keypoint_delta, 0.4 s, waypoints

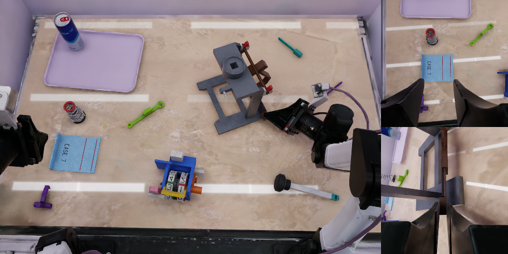R 216 870 385, -64 27 72, 57 80 21, 10. L -341 623 235, 7 58 81, 100 0 -8, 40. Camera 907, -2 93 37, 100 2 0

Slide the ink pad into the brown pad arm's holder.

R496499512507506504502499501 L500500500495500500504500500
